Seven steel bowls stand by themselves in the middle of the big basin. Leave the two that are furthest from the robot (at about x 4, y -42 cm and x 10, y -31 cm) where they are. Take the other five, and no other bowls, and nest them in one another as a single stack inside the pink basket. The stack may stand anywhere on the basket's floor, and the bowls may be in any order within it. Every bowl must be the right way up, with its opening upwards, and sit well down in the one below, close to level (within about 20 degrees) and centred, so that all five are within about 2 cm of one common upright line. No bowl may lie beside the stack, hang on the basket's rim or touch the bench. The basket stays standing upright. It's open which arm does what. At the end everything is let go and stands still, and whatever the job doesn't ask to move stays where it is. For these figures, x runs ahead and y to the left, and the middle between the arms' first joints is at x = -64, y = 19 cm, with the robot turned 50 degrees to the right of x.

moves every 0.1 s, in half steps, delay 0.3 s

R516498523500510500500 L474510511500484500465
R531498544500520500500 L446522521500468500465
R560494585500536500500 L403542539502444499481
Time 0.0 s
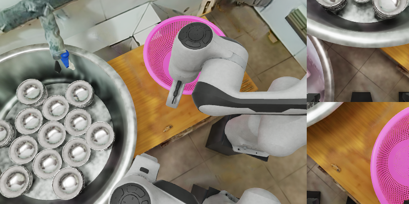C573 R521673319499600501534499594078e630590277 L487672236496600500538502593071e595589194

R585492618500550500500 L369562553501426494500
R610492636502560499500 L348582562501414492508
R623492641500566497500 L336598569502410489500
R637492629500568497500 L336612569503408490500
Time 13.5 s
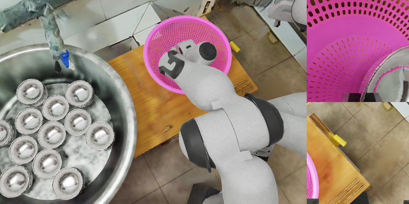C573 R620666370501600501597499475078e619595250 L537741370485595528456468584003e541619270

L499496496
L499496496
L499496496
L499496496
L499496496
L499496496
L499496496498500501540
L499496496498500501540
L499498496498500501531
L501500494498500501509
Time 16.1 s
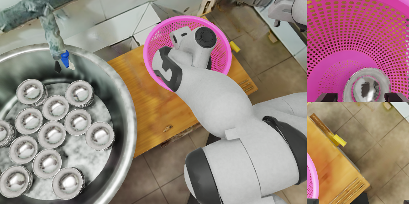C573 R620666370501600501597499475078e619595250 L520703359486595527462469587044e540598247

L362454389495522496500
L360470391497522495500
L358480394498522497500
L357488397499524496500
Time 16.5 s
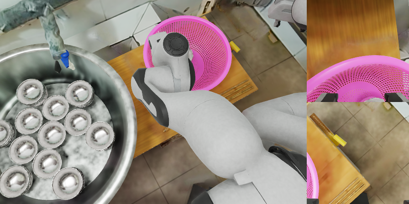C573 R620666370501600501597499475078e619595250 L500694343488596525468472591044e540592235

L357494400499524496500
L355500404501522494500
L351502409501522494500
L346512415502522496500
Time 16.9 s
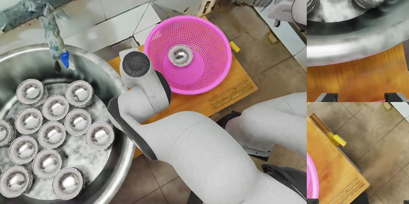C573 R620666370501600501597499475078e619595250 L476692325491597523477476594044e538590227

L340524421504522495500
L339548427504522492500
L339566430504522492500
L340588436504524492500
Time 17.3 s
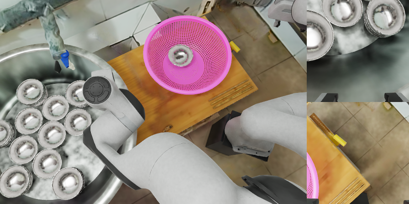C573 R620666370501600501597499475078e619595250 L455693307492598520485479597044e532591223

L343604439503524493500
L353616447504522495500
L363624454504522495500
L387608471505518497500
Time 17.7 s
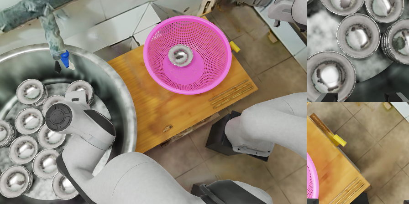C573 R620666370501600501597499475078e619595250 L434703292496598519493481598044e520598220

L409590485505516497500
L436556503506512498500
L458528513504508499500
L470510516504506499500
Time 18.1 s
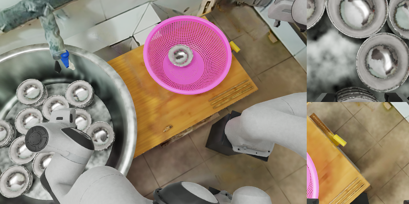C573 R620666370501600501597499475078e619595250 L419719282499598518500482598044e507608219

L477504516503506500500
L480502517503504500500
L481506515504504499500
L485508513
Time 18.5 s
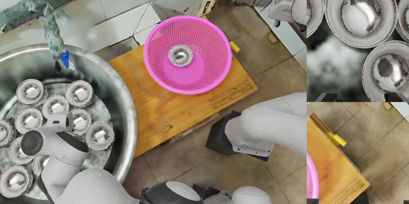C573 R620666370501600501597499475078e619595250 L416721282500598519501481598044e503613219

L490510510
L495508506
L498502504
L501498502
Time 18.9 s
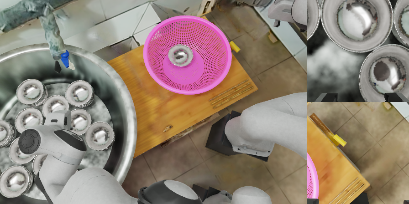C573 R620666370501600501597499475078e619595250 L414722283500598519503481598044e502614219

L503494500
L504494499
L503496498
L505496497
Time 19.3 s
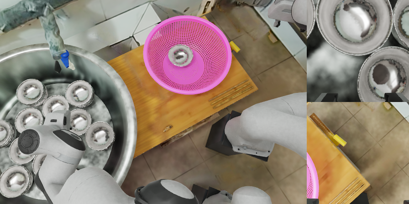C573 R620666370501600501597499475078e619595250 L413723284500598520504480598044e501615219

L504496495
L504496495
L503496498
L503496498
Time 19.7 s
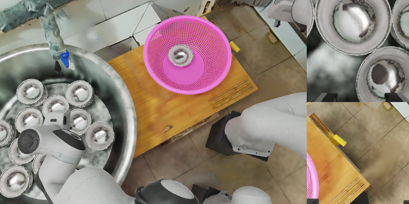C573 R620666370501600501597499475078e619595250 L413723284501598520503480598044e501615219

L504496499
L504498499
L503498498
L503500498
L503500498
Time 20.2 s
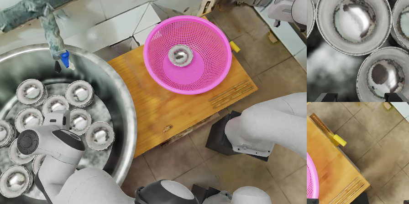C573 R620666370501600501597499475078e619595250 L413722284501598521503479598044e501615219

L503502498
L503502498
hold
hold
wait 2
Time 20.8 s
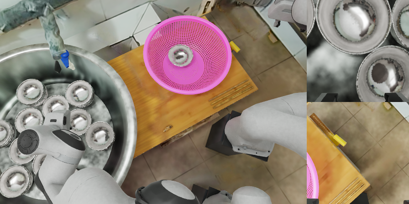C573 R620666370501600501597499475078e619595250 L414722284501598520503480598044e501615219

hold
L500520503
L500540507
L501564512
L496584515500502503500
L493586517
L489582520
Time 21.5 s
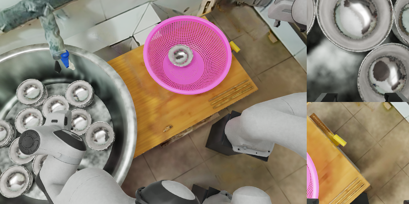C573 R620666370501600501597499475078e619595250 L415724284502598520503480598044e500616219

L487568519
L482556520
L478542518499502506495
L474534516499500506495
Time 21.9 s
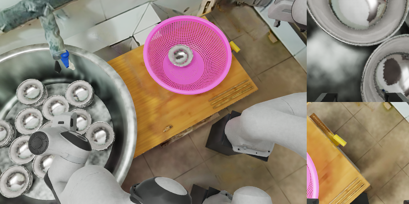C573 R620666370501600501597499475078e619595250 L417735285503598521503479598044e498620221

L475524513499500506495
L476520512497502507495
L476518512497502507495
L478516510497502507495
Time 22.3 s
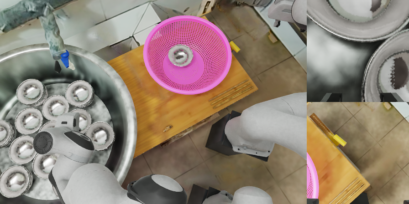C573 R620666370501600501597499475078e619595250 L417738286503598521503479598036e497622222

L478516510499502506495
L478516510498502504495
L481516511498500504495
L487514509500500503495
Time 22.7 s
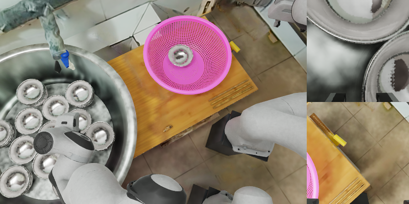C573 R620666370501600501597499475078e619595250 L417738286502598521503479598018e496623222

L492508506498498501495
L497502502500498500495
L499498498500498500495
L502496496500498500496
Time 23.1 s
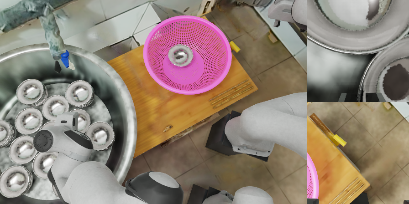C573 R620666370501600501597499475078e619595250 L414741287501598521505479598013e495625223

L507498495
L507500495
L507500495499498498509
L507500495
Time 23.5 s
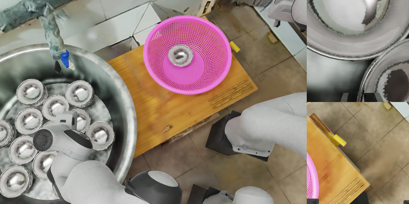C573 R620666370501600501597499475078e619595250 L413741288500598521505479598004e495626223

L507500495
L507500495
L507500495
L510474490502502499490
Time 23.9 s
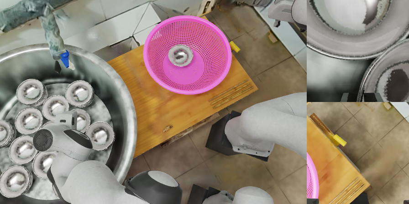C573 R620666370501600501597499475078e619595250 L413741288500598521504479598004e495625223

L512450486
L514400488515502497496
L517356496527500496497
L540322516527496496497
L566306532518494497497
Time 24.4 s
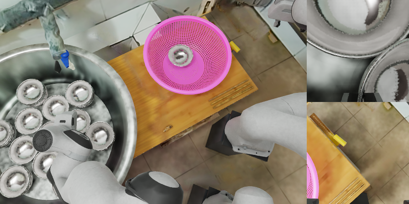C573 R620666370501600501597499475078e619595250 L414737287499598521503479598003e497622221

L603314557509492499497
L632328576503488498497
L654356588502486499497
L663378591500484497497
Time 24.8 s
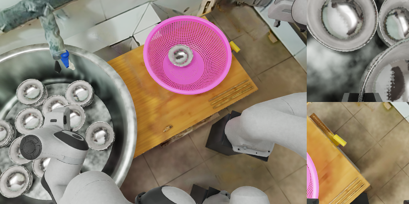C573 R620666370501600501597499475078e619595250 L417714290499595532499468595003e505610217

L672406592499482498497
L673424594500480500497
L674444598501480502497
L672458602504480502497
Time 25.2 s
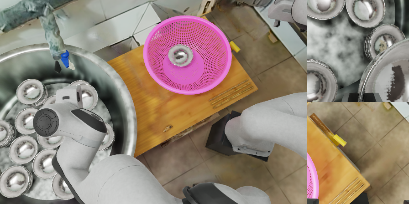C573 R620666370501600501597499475078e619595250 L439695305498595531492469595003e521597221

L670470603504480502497
L667478603504480502497
L663486603505480504497
L661490607505480504497
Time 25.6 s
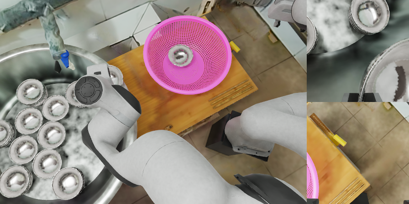C573 R620666370501600501597499475078e619595250 L465690321496595530483470594003e535591225

L659502609505482504497
L657510610504482502497
L653528610504482502497
L647544612506480501497
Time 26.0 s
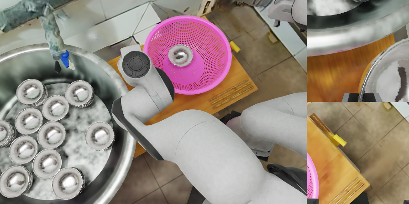C573 R620666370501600501597499475078e619595250 L491690337492595529474470592003e542589230

L639566615506480498497
L631582621506482498497
L617596618505482497497
L606606616505482497497
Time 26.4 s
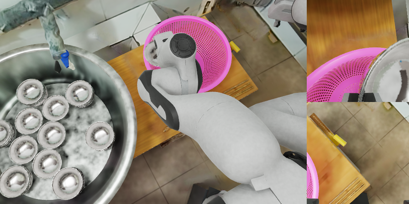C573 R620666370501600501597499475078e619595250 L516695350487595528466470589003e545592238

L577592600505486497497
L552574585506490498497
L520542564506494498497
L500514549507496500497
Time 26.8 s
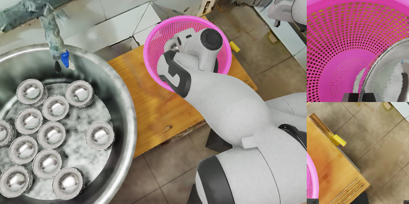C573 R620666370501600501597499475078e619595250 L535711362486595526459470586003e545599251

L490496539507498500497
L490488531506498501497
L496486529
L499488527
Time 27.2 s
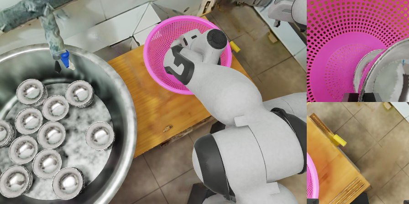C573 R620666370501600501597499475078e619595250 L538717366486595526456470585003e545604258

L502492523
L501498516
L500502507
L500504503
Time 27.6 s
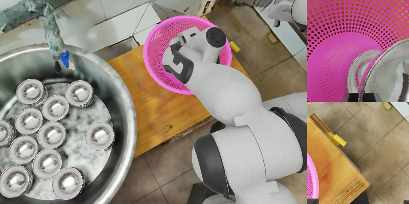C573 R620666370501600501597499475078e619595250 L538715369485595528456468584003e545605258

hold
hold
hold
L500498497
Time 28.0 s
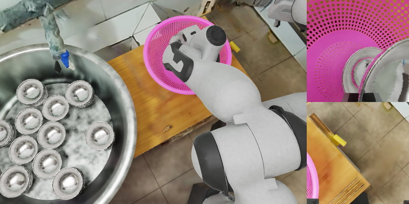C573 R620666370501600501597499475078e619595250 L538716370485595528456468584003e545605259

L500498497
L500498497
L500498497
L500498497
L500498497
L503524500500500500505
L503552505
L506580508
L506600515503500500500
L505592518
L502578520
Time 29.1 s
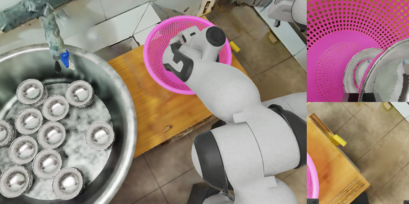C573 R620666370501600501597499475078e619595250 L538722369485595527456469584003e545608262

L500558517
L497546517
L496528515
L498516514
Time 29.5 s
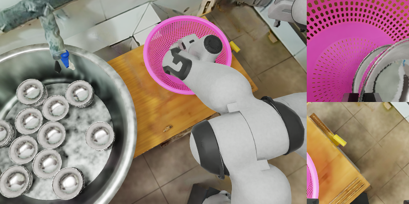C573 R620666370501600501597499475078e619595250 L539733370485595526455470584003e546613267

L498508511
L500504510
L499504508
L500506507
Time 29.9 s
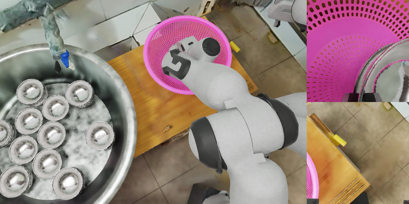C573 R620666370501600501597499475078e619595250 L539736371484595526455469584003e546616269

L501506504
L501504502
hold
hold
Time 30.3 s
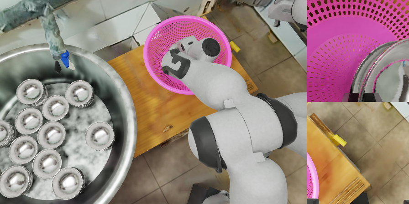C573 R620666370501600501597499475078e619595250 L538736372484595528456468584003e546616269

hold
L500500500500500500540
L500500500500500500540
L499500498500500500531
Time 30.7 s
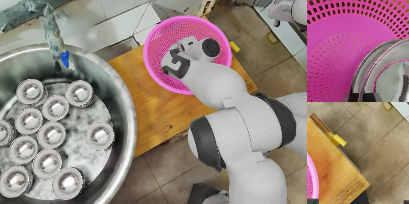C573 R620666370501600501597499475078e619595250 L539736372485595529456467584003e545617270

L500502497500500500509
hold
hold
hold
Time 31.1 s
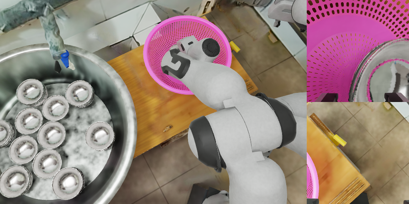C573 R620666370501600501597499475078e619595250 L538736372484594529456467584044e546616269

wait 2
L503470490
L507442483
L494392470
L482350454497504500500
L448332422494508499500
L418330394493512500500
L392352366493516500500
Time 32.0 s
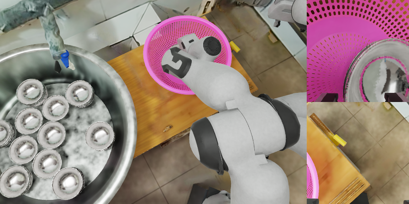C573 R620666370501600501597499475078e619595250 L538727373484594531456465582044e545611265

L380378350491516501500
L377408337491518501500
L377430335491518501500
L380452335493520500500
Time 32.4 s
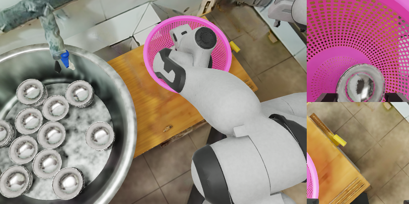C573 R620666370501600501597499475078e619595250 L522704363486593533459464584044e544598249

L379464338493520500500
L379480341493520500500
L377490345493520500500
L379496348494520499500
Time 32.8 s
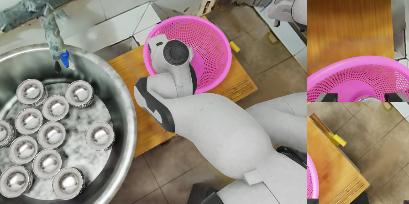C573 R620666370501600501597499475078e619595250 L500694342488594533465465587044e544590234

L381498354494520499500
L380500357496520498500
L378500361496522498500
L378498363498522497500
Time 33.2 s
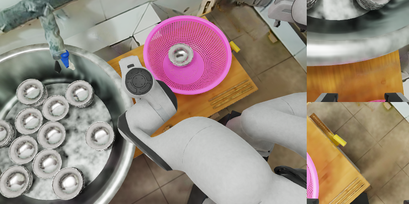C573 R620666370501600501597499475078e619595250 L477693321489594532471466589044e544588226

L373496371499522496500
L371494378501522494500
L365498384501522494500
L362506389503522493500
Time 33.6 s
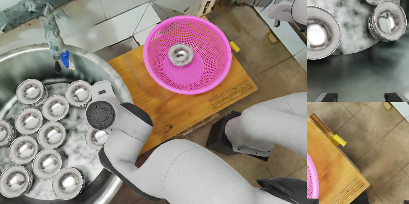C573 R620666370501600501597499475078e619595250 L455693299489595531478467592044e540588222

L359514393504522492500
L358526394504522492500
L356536396504522492500
L357554400505522494500
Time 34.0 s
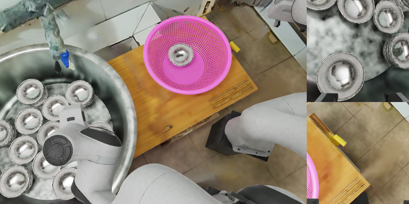C573 R620666370501600501597499475078e619595250 L434692278491595530484469594044e532590218

L355566401505524494500
L359586406505524494500
L362600411504524495500
L372612421504522495500
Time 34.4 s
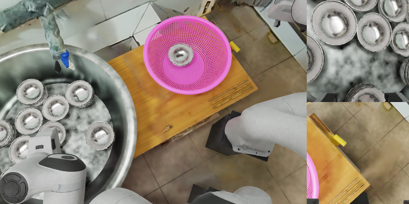C573 R620666370501600501597499475078e619595250 L413698259494595531490469595044e518598214

L383620430507522495500
L406600453507520495500
L427580468507518495500
L452542490506514498500
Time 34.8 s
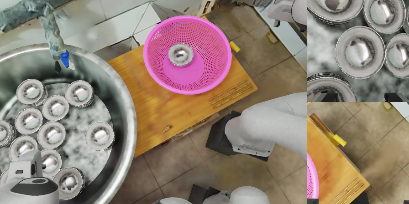C573 R620666370501600501597499475078e619595250 L395714243497595530496470595044e503612210

L471512503506512498500
L485494510506510498500
L495486511505508497500
L500486510505508497500
